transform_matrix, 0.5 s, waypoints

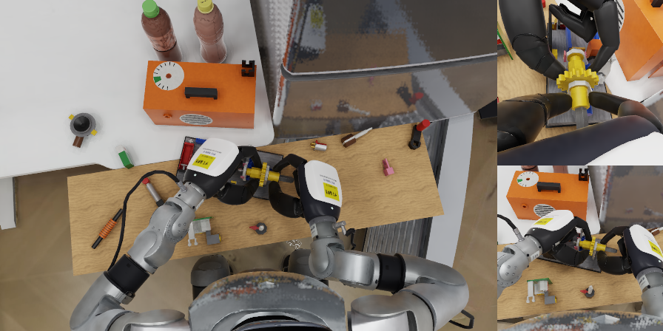R 263 -42 85, 37 69 -62, 93 -34 17, 19, tips -19 105 186, -18 137 194, -18 100 111, -38 101 107, -57 106 101. L 271 -3 79, -9 -76 -65, 97 -22 12, 24, tips 10 102 189, 12 142 195, 12 102 112, 31 108 109, 49 113 101. Camera 117 22 891, 21 -1 -98, -5 -100 0
right matrix: 0.087 0.926 0.368 0.263 0.638 -0.335 0.694 -0.042 0.765 0.174 -0.620 0.085; gripper: 0.019; thumb: -0.019 0.105 0.186; index: -0.018 0.137 0.194; middle: -0.018 0.100 0.111; ring: -0.038 0.101 0.107; little: -0.057 0.106 0.101
left matrix: 0.238 0.967 -0.089 0.271 0.617 -0.221 -0.755 -0.003 -0.750 0.125 -0.650 0.079; gripper: 0.024; thumb: 0.010 0.102 0.189; index: 0.012 0.142 0.195; middle: 0.012 0.102 0.112; ring: 0.031 0.108 0.109; little: 0.049 0.113 0.101

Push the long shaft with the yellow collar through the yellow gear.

right matrix: 0.088 0.926 0.367 0.262 0.633 -0.336 0.697 -0.041 0.769 0.171 -0.616 0.085; gripper: 0.033; thumb: -0.019 0.104 0.186; index: -0.019 0.140 0.195
left matrix: 0.232 0.968 -0.097 0.270 0.607 -0.222 -0.763 -0.003 -0.760 0.118 -0.639 0.079; gripper: 0.029; thumb: 0.010 0.103 0.189; index: 0.012 0.141 0.194
